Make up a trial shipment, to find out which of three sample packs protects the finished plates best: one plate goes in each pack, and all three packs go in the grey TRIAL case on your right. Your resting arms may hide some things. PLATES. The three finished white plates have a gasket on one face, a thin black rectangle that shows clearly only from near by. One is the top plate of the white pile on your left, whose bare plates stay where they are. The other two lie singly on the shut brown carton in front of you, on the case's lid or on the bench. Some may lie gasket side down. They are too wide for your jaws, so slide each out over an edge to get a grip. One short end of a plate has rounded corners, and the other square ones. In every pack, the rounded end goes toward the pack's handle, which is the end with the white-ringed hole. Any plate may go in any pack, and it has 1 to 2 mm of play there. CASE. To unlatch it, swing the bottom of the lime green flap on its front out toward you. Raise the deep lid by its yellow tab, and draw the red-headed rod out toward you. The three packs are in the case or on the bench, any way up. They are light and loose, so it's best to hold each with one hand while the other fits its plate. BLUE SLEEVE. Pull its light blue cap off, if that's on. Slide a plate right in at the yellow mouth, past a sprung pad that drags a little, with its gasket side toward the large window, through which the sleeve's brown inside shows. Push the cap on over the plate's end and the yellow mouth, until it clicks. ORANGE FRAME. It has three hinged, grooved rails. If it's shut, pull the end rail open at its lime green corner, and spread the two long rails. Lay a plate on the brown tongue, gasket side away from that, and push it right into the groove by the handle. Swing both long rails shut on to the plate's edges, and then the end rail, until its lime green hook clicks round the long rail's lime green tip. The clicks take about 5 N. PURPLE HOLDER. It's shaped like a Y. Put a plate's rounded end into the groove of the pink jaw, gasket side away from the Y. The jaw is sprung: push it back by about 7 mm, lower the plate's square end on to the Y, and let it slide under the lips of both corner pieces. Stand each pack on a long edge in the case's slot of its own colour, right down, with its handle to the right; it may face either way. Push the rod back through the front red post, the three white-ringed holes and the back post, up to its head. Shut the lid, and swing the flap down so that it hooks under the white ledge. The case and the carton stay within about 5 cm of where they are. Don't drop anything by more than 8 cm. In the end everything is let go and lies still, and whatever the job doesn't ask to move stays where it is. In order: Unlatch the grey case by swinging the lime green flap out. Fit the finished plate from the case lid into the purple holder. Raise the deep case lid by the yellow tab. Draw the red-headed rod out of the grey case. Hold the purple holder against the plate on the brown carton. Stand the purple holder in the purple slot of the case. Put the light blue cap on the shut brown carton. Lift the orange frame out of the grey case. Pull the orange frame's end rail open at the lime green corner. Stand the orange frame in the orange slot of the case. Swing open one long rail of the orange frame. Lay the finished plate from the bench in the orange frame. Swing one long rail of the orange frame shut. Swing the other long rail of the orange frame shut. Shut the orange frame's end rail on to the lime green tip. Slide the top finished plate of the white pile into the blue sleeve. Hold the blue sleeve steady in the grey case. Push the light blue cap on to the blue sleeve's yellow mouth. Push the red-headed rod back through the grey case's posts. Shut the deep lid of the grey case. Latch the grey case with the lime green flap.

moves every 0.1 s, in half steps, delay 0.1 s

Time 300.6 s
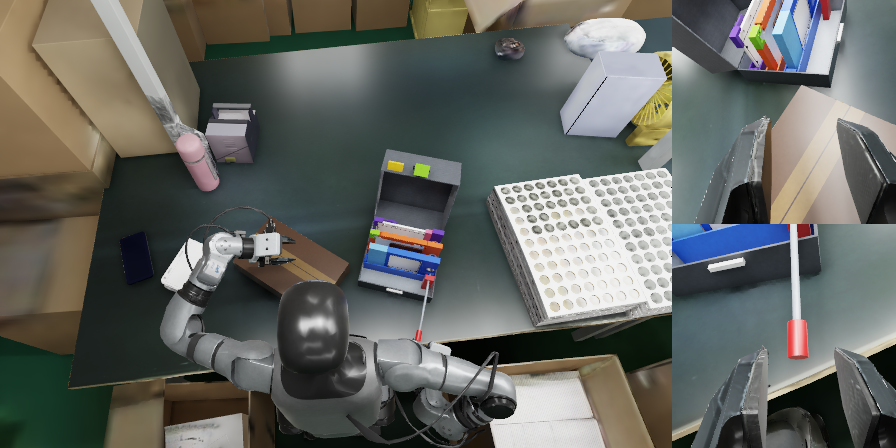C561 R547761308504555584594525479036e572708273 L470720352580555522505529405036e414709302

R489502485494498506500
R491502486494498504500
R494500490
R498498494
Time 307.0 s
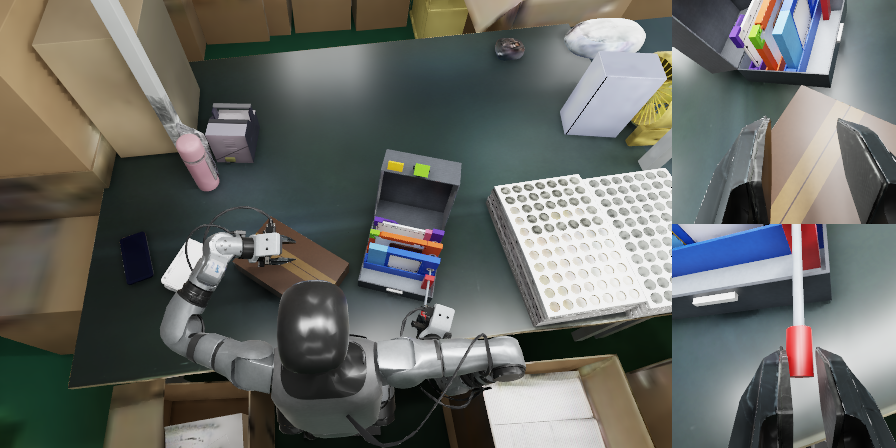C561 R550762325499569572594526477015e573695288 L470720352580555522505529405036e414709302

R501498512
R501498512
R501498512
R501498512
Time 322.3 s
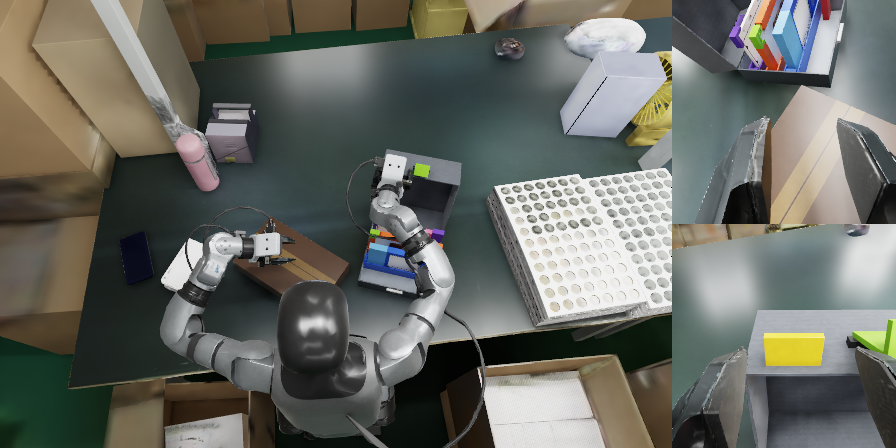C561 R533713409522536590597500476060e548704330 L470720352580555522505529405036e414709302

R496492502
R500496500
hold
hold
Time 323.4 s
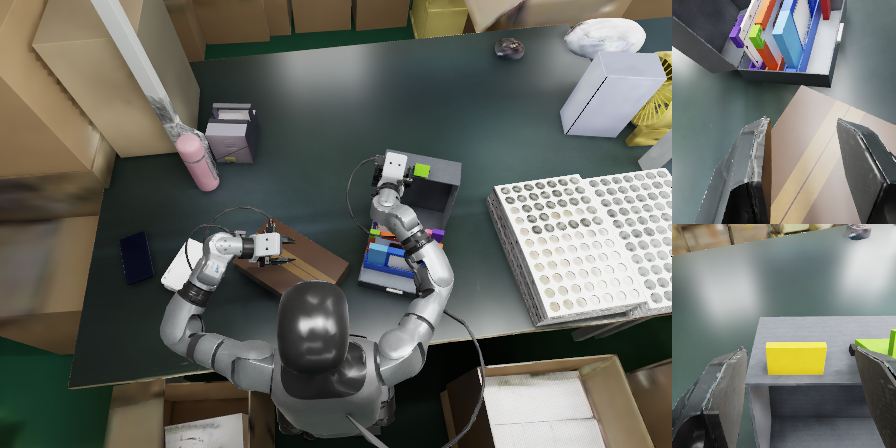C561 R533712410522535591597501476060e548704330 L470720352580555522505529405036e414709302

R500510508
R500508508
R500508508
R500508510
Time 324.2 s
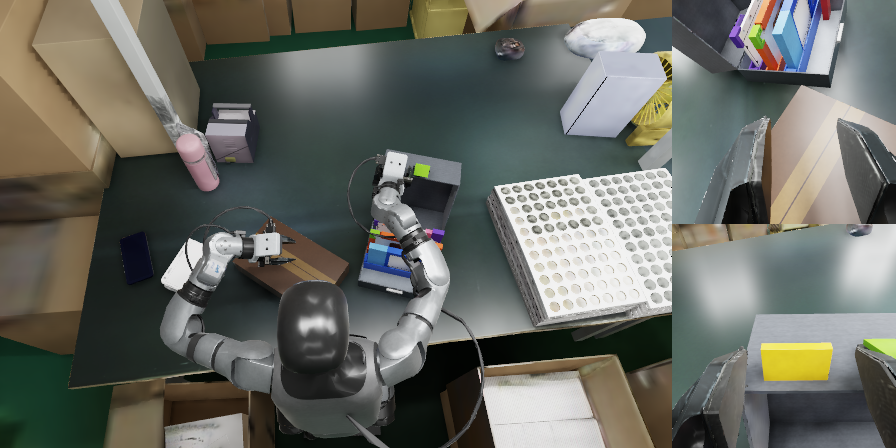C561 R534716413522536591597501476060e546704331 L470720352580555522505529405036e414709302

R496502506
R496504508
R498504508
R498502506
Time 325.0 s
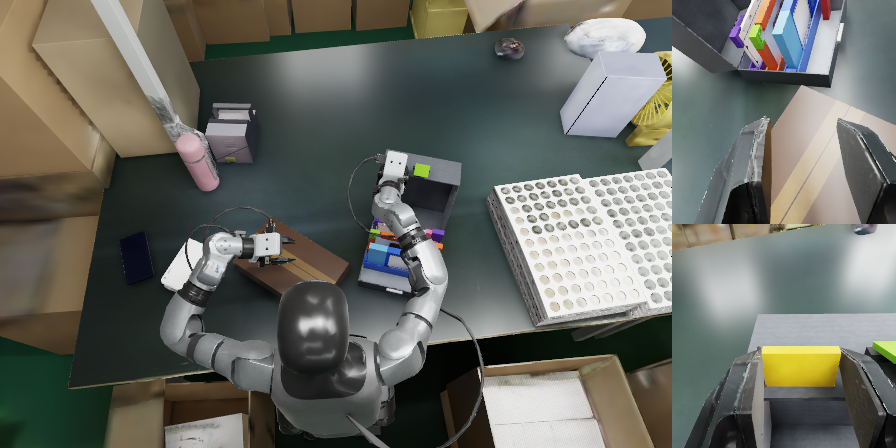C561 R533717414521536591597502477040e545705331 L470720352580555522505529405036e414709302

R500498502500502498491
R500498500500502498491
hold
hold
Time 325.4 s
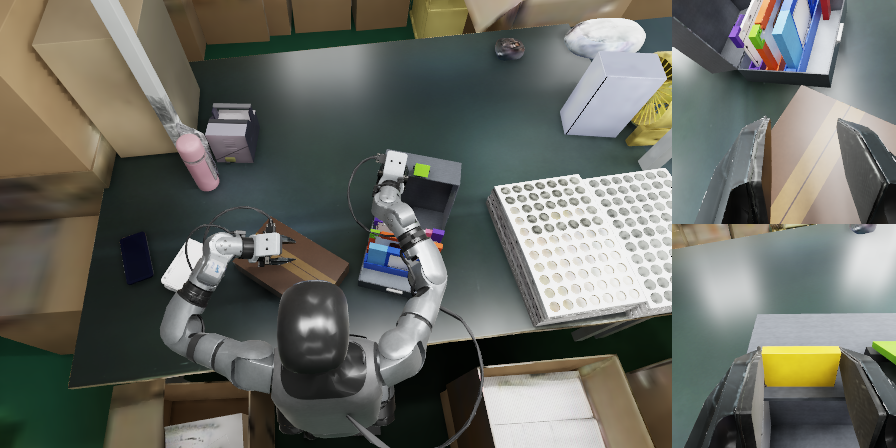C561 R533717415521536591597501477040e545704331 L470720352580555522505529405036e414709302

hold
hold
R498496494502500498490
R497494488504500498490
R495490478508500496490
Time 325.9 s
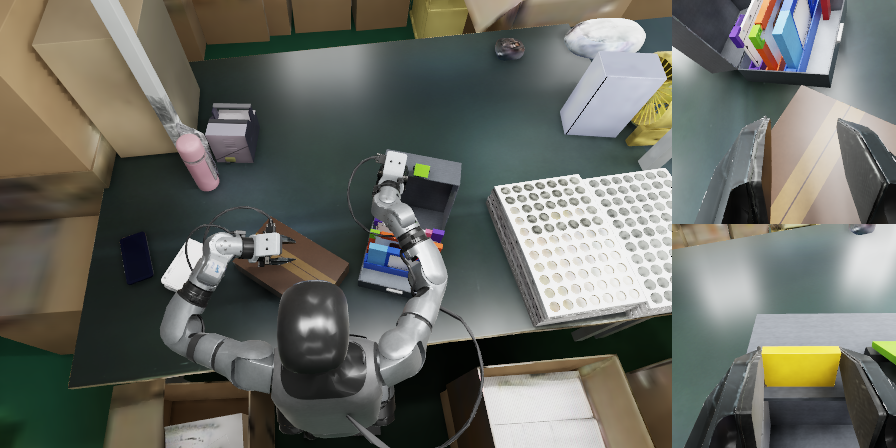C561 R533717414521536591597501477040e545705331 L470720352580555522505529405036e414709302

R493488472510500496490
R493488478510500498490
R493490476506500498490
R493490474506500500490
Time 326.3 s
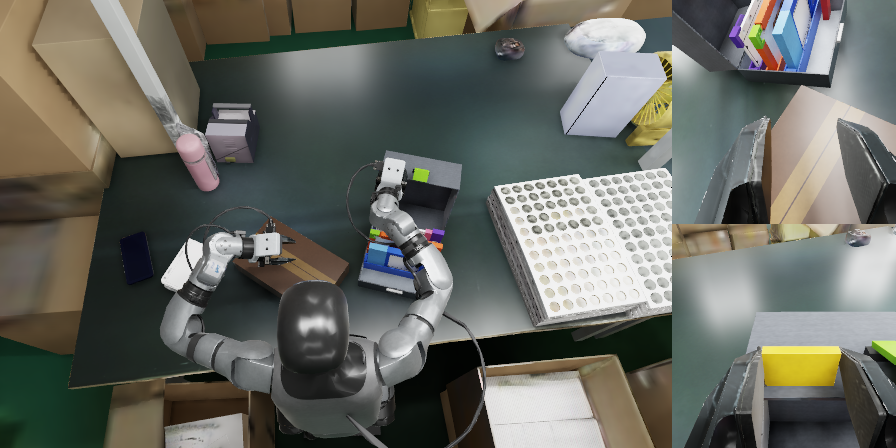C561 R532716410522530593597500477040e548707329 L470720352580555522505529405036e414709302

R489490467
R491490474
R493492474
R491494470
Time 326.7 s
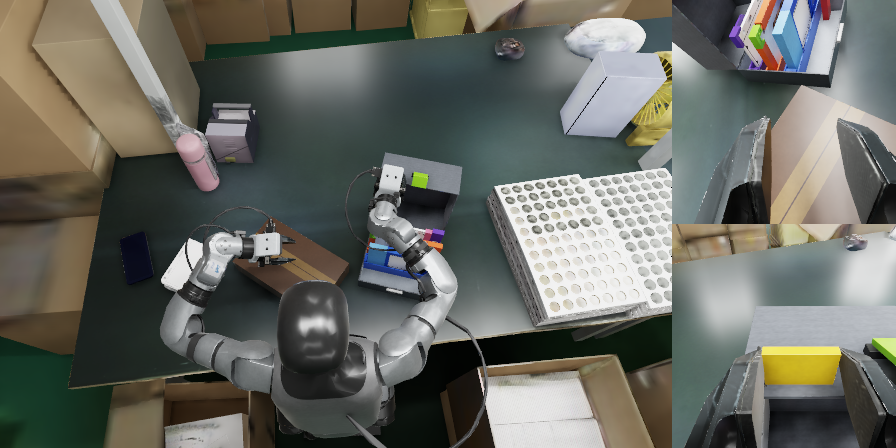C561 R531715405522528593597500476040e551708327 L470720352580555522505529405036e414709302

R492494466
R490494465
R491494472
R493496472
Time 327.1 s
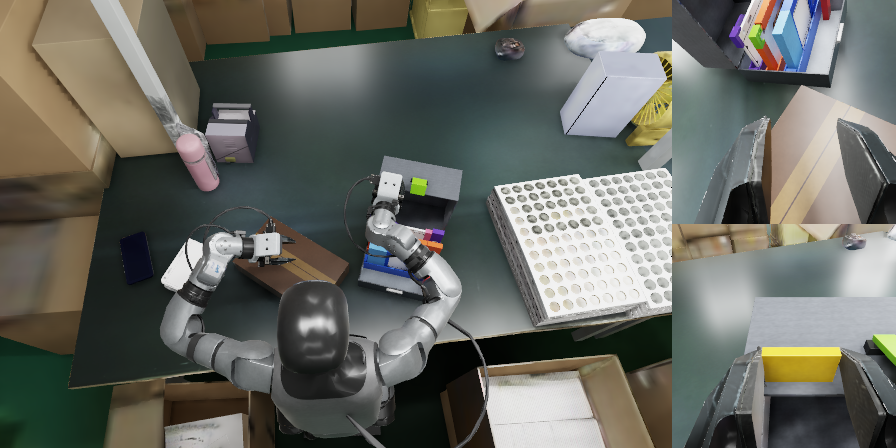C561 R530714400522528593597500477040e553709325 L470720352580555522505529405036e414709302

R491498470
R489498467
R492500466
R491498472
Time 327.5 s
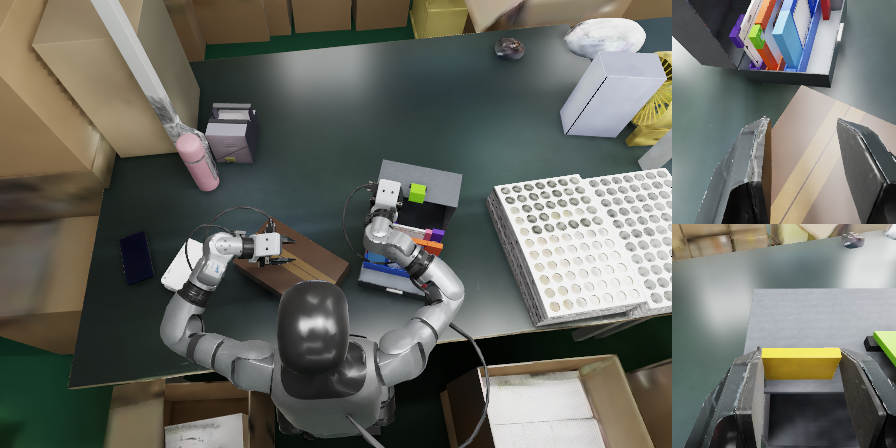C561 R529714395522528593597500476040e554710324 L470720352580555522505529405036e414709302

R493500472e502518492
R493502470e502520492
R491502468
R491504468
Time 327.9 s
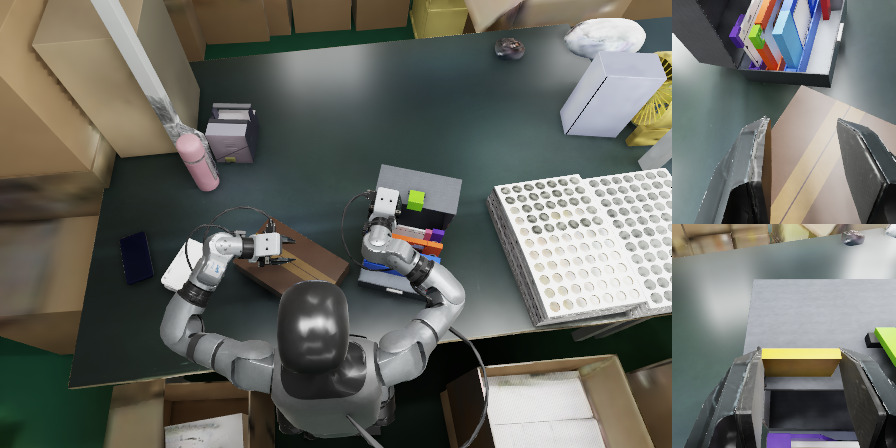C561 R527715390522528593597500477040e555713322 L470720352580555522505529405036e414709302

R491504472
R491506472502500500490
R491506470504500500490
R491508468
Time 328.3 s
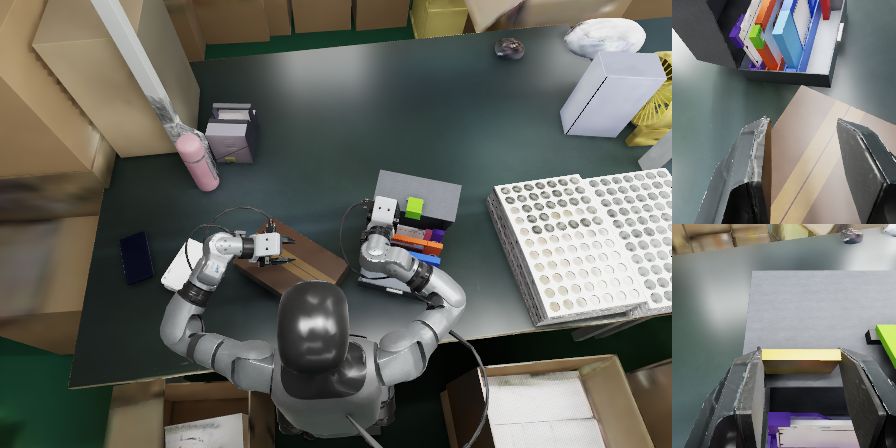C561 R526716385522528593597500477040e556715321 L470720352580555522505529405036e414709302

R491510468506500500490
R493508472
R491508472506502500490
R491512472508502498490
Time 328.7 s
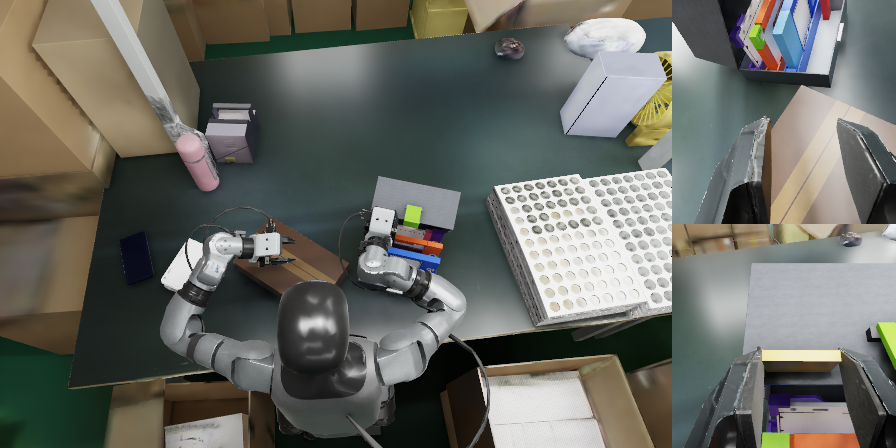C561 R525718380522525594597500477040e556718319 L470720352580555522505529405036e414709302

R491512470510500498490
R491512470510500498490
R493512474506500498490e477556473
R495512474
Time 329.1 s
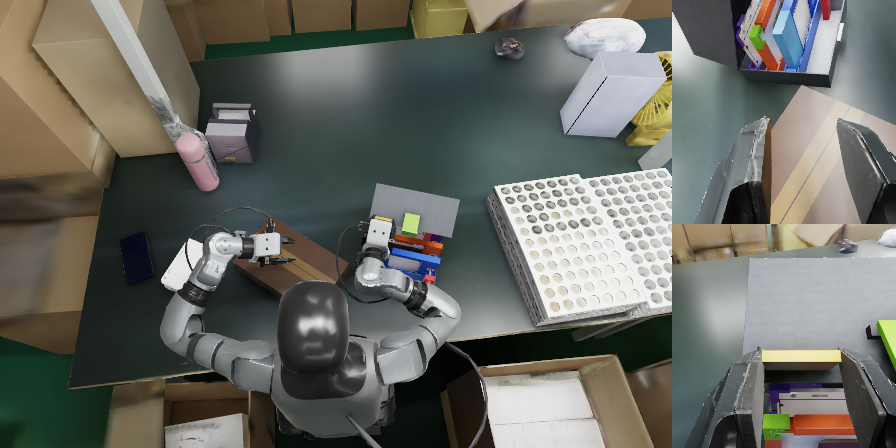C561 R524720375523520595597501476040e554724316 L470720352580555522505529405036e414709302

R493516474
R491518470
R491520470
R491518472
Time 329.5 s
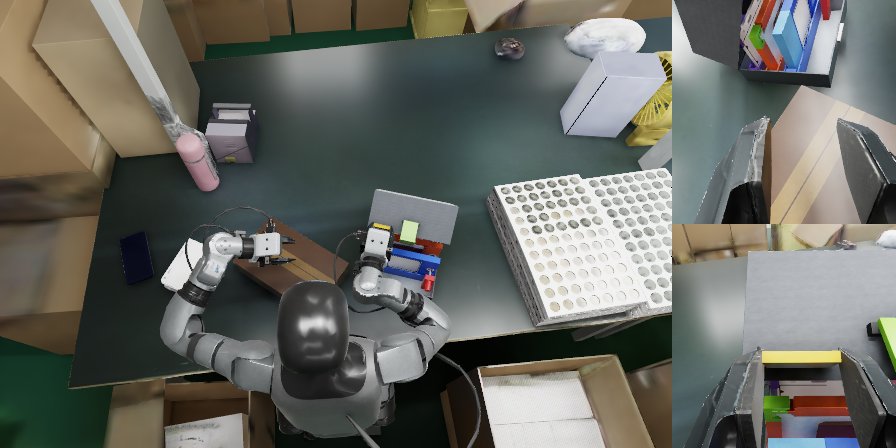C561 R523722371523519595597501476040e551732311 L470720352580555522505529405036e414709302

R491520472
R491524472
R489526469
R489528467498498500490e482532453
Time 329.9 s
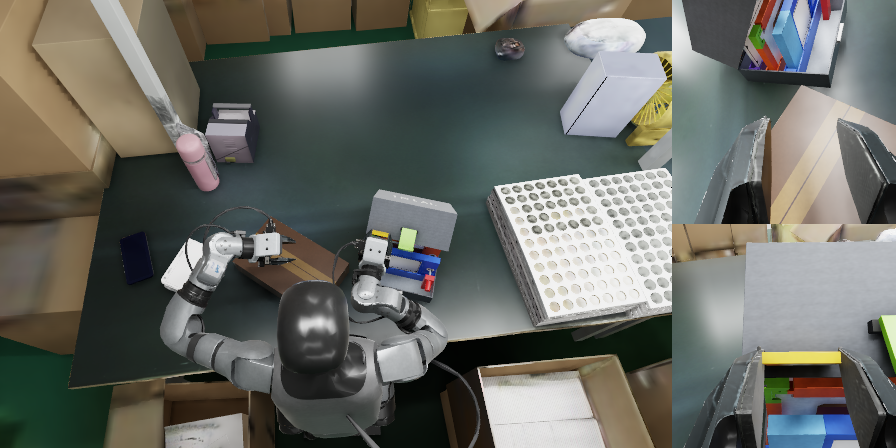C561 R522725367523518596597501476040e549736307 L470720352580555522505529405036e414709302

R489526471e478534451
R493526474498496500490
R491526474498494500490
R489532471496492500490
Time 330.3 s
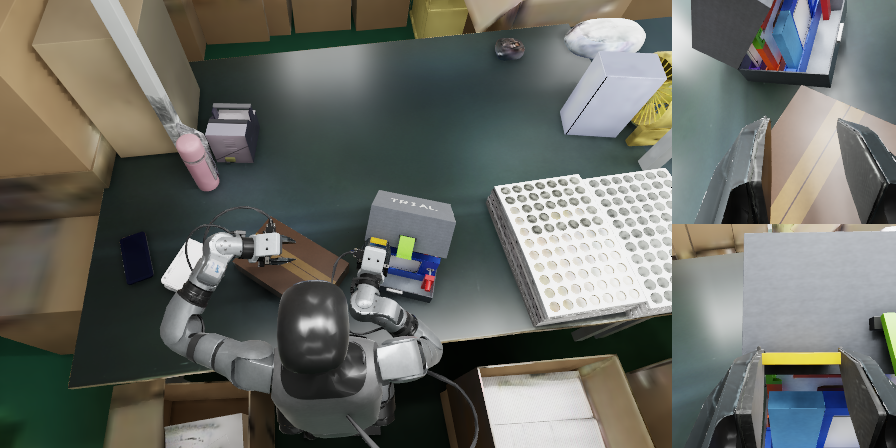C561 R521728363522518596597501477040e546740300 L470720352580555522505529405036e414709302

R489534469494494502490e494516448
R489532471494494502490e490516450
R489534473490494502490
R489536475486494501490
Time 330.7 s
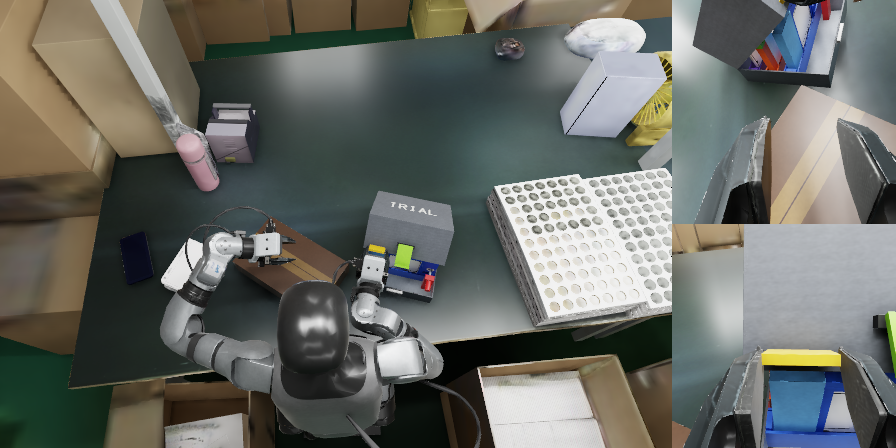C561 R520732360519519596598501480040e546742294 L470720352580555522505529405036e414709302

R489542471482494503490
R487546469480494503490
R489544471480494503490e490508461
R491546472476496503490e484510465
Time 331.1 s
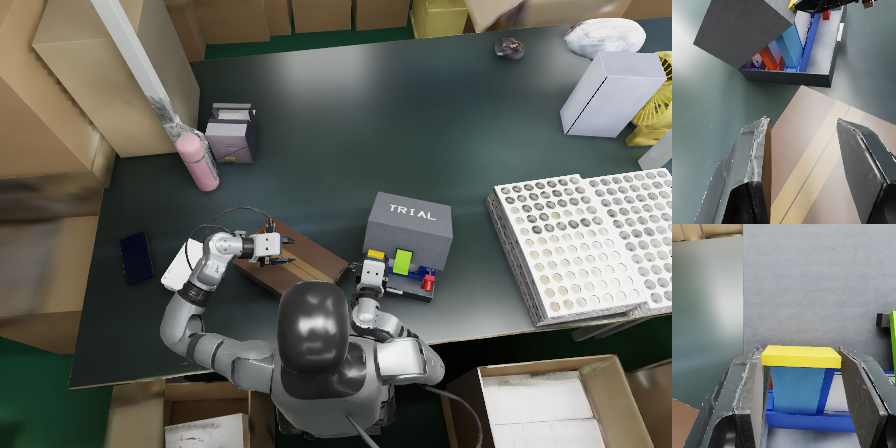C561 R519735357517523596598501482041e546742290 L470720352580555522505529405036e414709302

R491546474474496503490
R491542478476496503490
R491546474472498503490
R489552471470498505490
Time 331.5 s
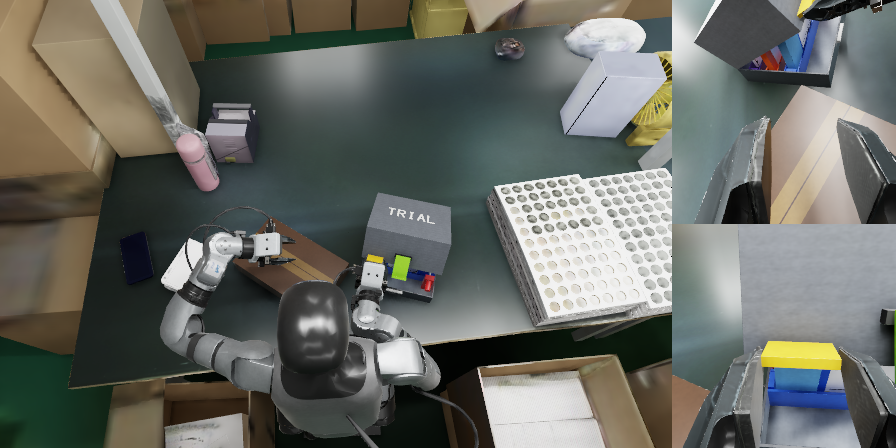C561 R519739355516532594598502483041e544743288 L470720352580555522505529405036e414709302

R491550474472498503490
R491548476476496501490e481506469
R491552476478496501490e482506465
R493554476478498501490
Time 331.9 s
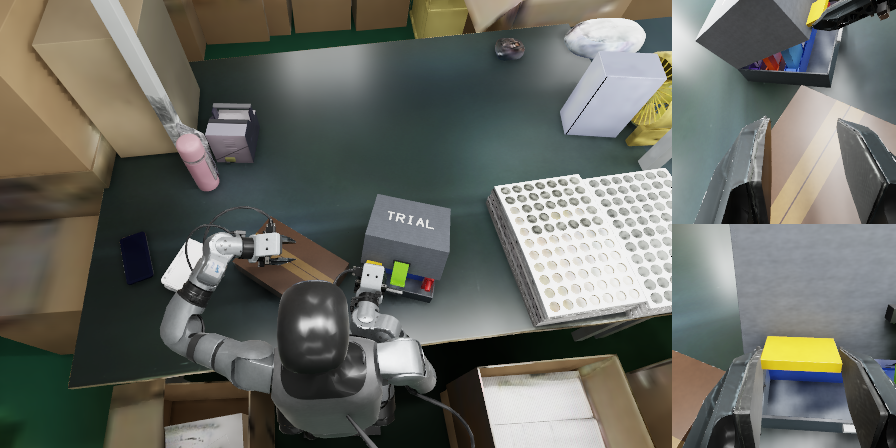C561 R518744352515542589598502482041e542744286 L470720352580555522505529405036e414709302

R491548478482498501490
R491544480482498501490
R491544482484498501490
R491544482484498503490
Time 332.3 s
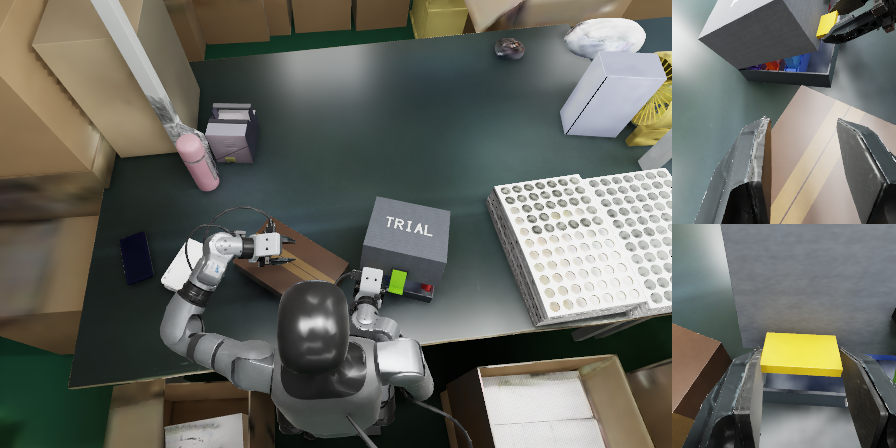C561 R517750350515549586598501483041e541744282 L470720352580555522505529405036e414709302

R493544482484498503490
R493530486488498503490e499498488 Le500500502
R493526488490498504490
R493526486490498504490
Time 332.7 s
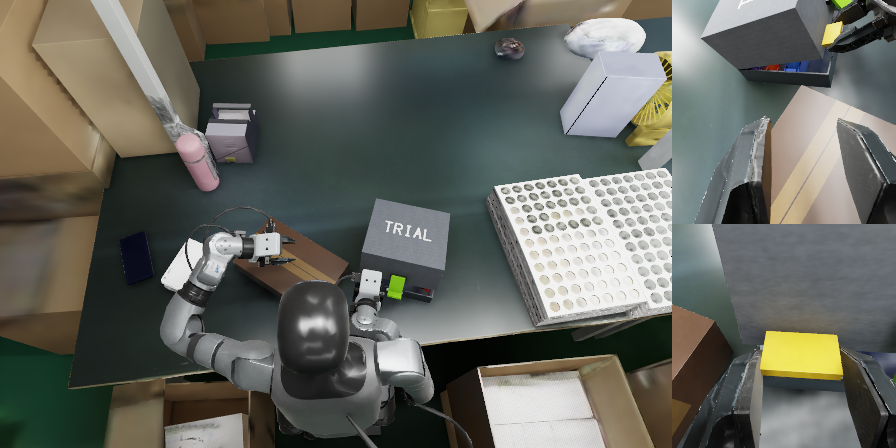C561 R517755349514554583599500483041e541744281 L470720352580555522505529405036e414709302

R493530488490498504490
R493528488490500504490
R493528488490500504490
R495524488490500504490
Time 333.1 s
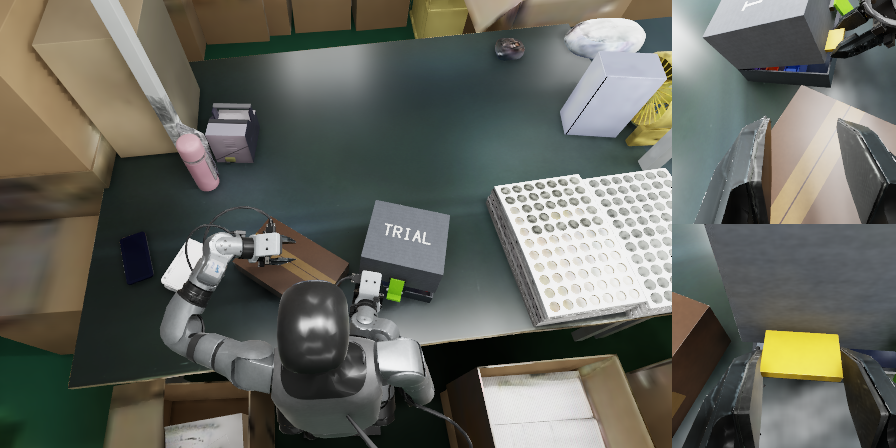C561 R517759348514558581599500483041e541744280 L470720352580555522505529405036e414709302

R494520490492498504490
R492518490492500504490
R492516490494500504490
R494516490494500504490
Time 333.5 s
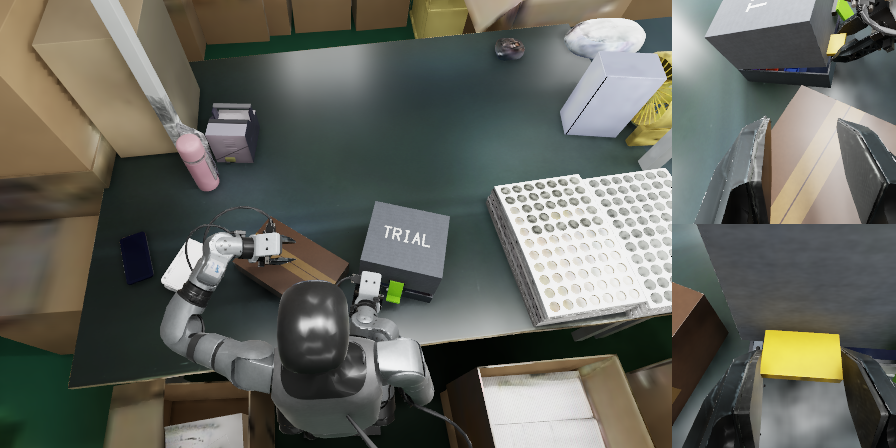C561 R517761348513560579599500483041e540744280 L470720352580555522505529405036e414709302

R494516490494498504490
R494516490494498504490
R494518490494500504490
R494518490494500504490
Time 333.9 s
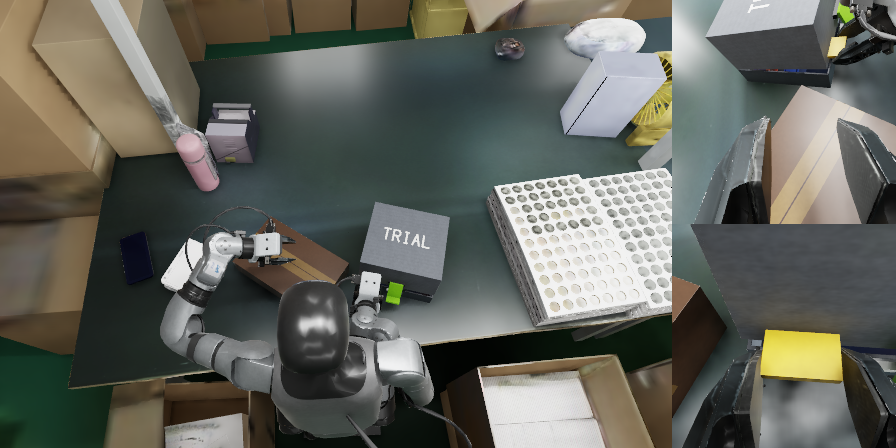C561 R517763347513562578599500483041e540744280 L470720352580555522505529405036e414709302

R494518490494500504490
R494512492494500502490
R494512492494500502490
R494512492494500504490
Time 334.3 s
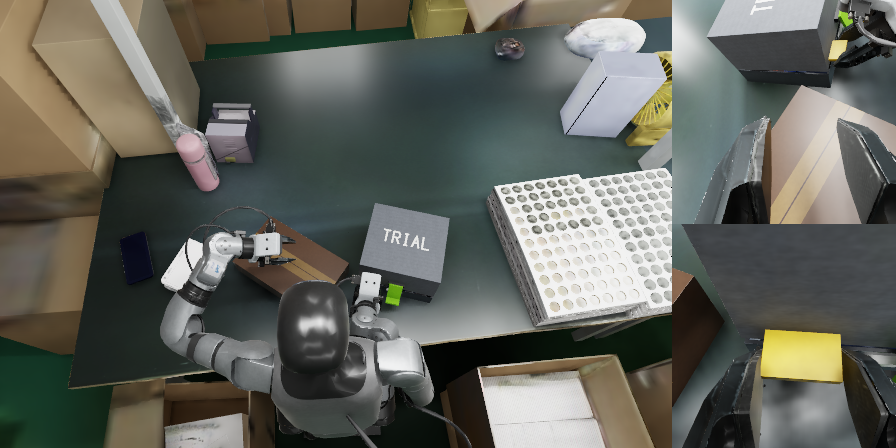C561 R517765347513564576599500483041e540744279 L470720352580555522505529405036e414709302

R492514492494500504490
R492510492
R494508492
R494504492
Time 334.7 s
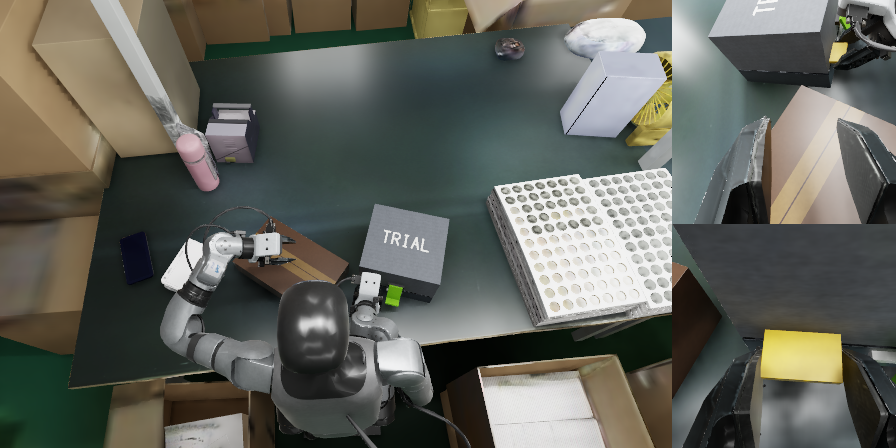C561 R517766347513565575599500483041e540744280 L470720352580555522505529405036e414709302

R494504492
R494502492
R494502492
R492502492
R492502492
R492502492498498502514
R492502492498498502514
R488490489498490502510
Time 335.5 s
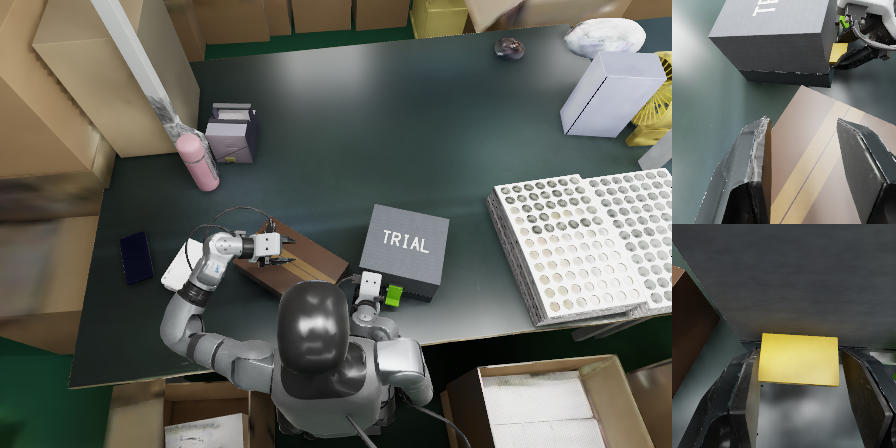C561 R517766347514565575598500482048e540744280 L470720352580555522505529405036e414709302

R483476485498480504500
R487466485496474502500
R489460487498472502500
R483480485497476512460
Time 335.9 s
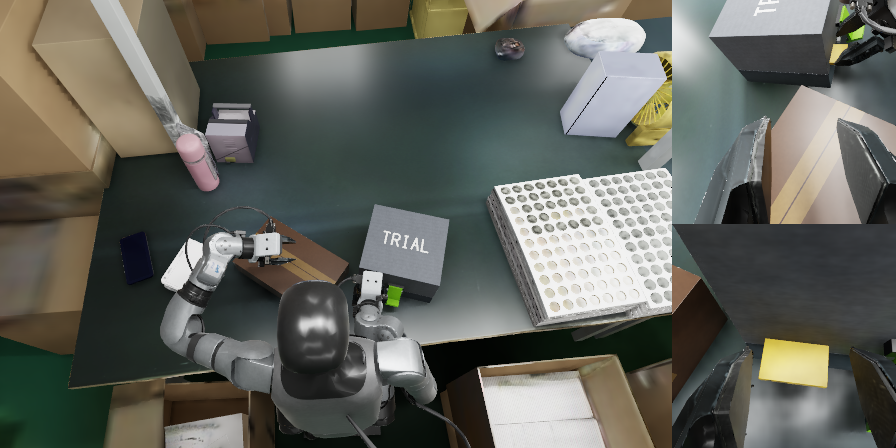C561 R517761347507565576600500491053e543744280 L470720352580555522505529405036e414709302

R481502483497480520460
R489514477499482524460
R499512474507482522480
R505504480509486516500
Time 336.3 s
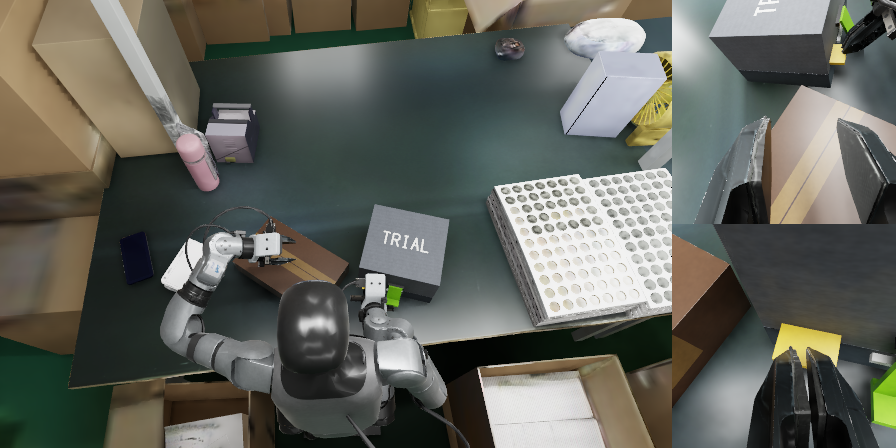C561 R516762343492566575599510503002e548741277 L470720352580555522505529405036e414709302

R509496484514488511500
R511494482514490505500
R521496479514492501500
R517496479514492503500e526456459
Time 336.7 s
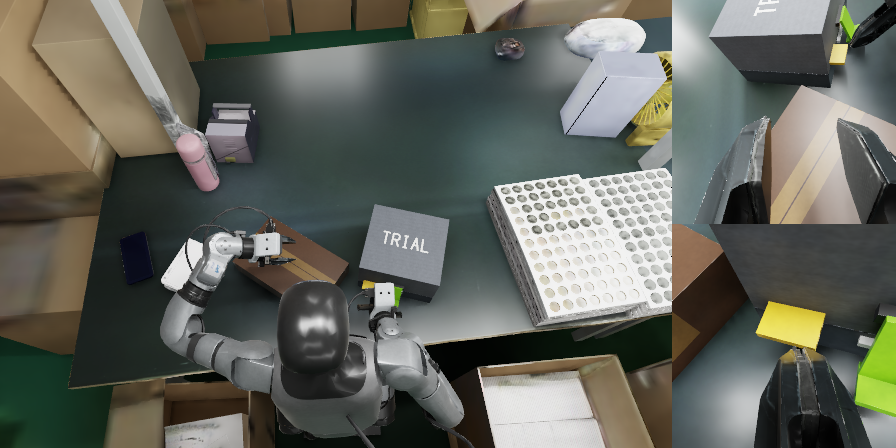C561 R519762340484559579599514510000e554733267 L470720352580555522505529405036e414709302

R509496486510494502500e521466477
R513500487506498498500
R515502487
R521506483502500496500
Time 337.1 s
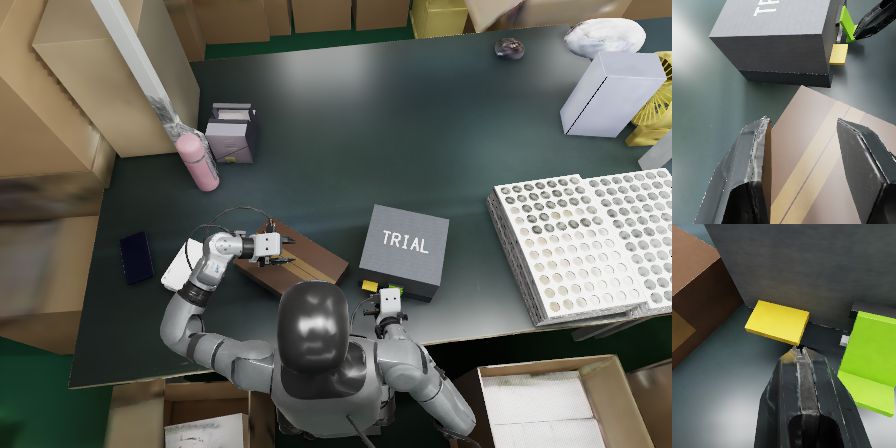C561 R522761339482555582598513513000e557729263 L470720352580555522505529405036e414709302

R521506485502500494500
R519506487502500494500
R517504487500500494500
R515506487500502496500
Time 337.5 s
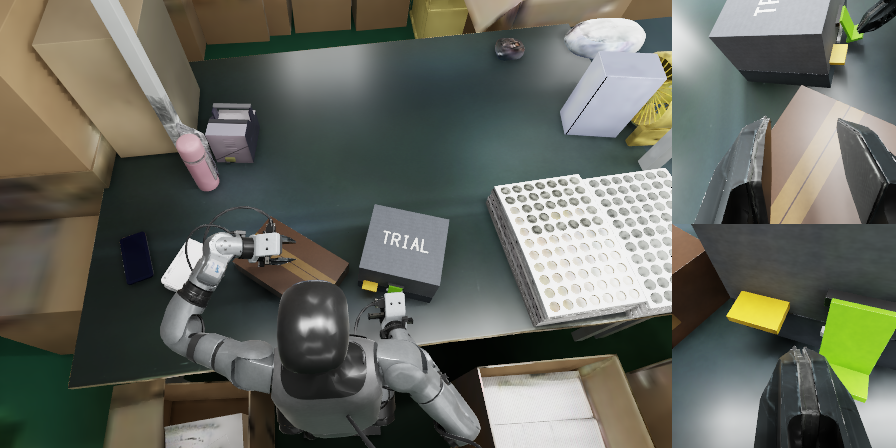C561 R525762337484553583599510513000e558726260 L470720352580555522505529405036e414709302

R515506487500500496500
R513506487e512480497
R511506486500500496500e514480499
R509506486
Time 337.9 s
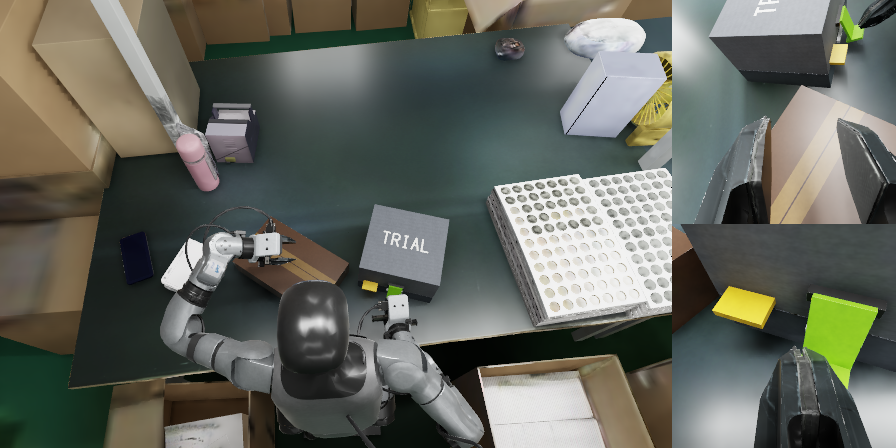C561 R528762336485552584599506513000e559723259 L470720352580555522505529405036e414709302

R509508486
R511508488496502498500
R510510490494504496500
R510512490492504496500
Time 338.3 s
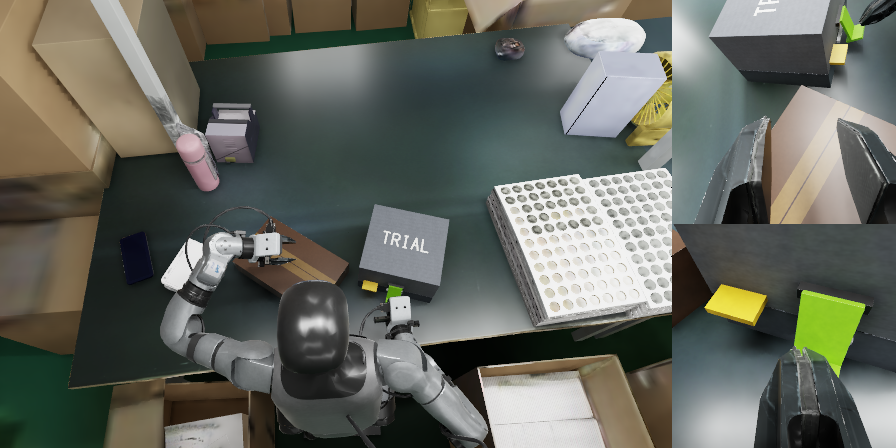C561 R529762336487551585599505512000e560722259 L470720352580555522505529405036e414709302

R510514490490504494500
R508510492492504496500
R508510492492504498500
R508510492492504498500
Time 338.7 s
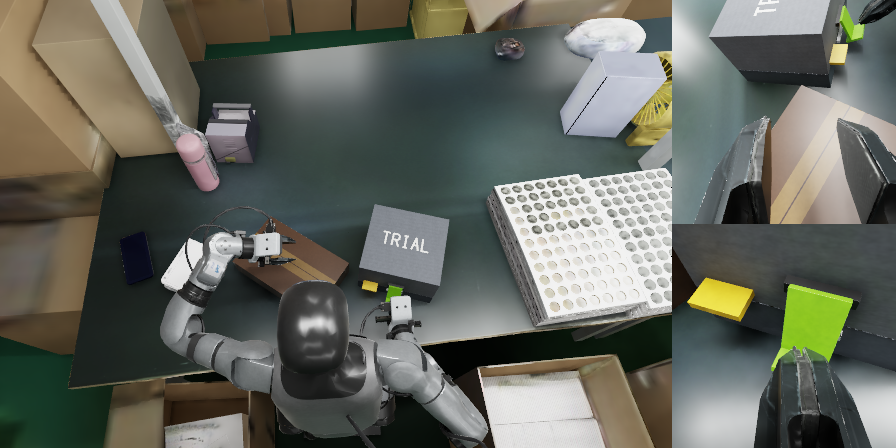C561 R531763336491554584600502510000e560722260 L470720352580555522505529405036e414709302

R506510492492502498500
R504508492494502498500e510494508
R502506492e510492506
R498506492
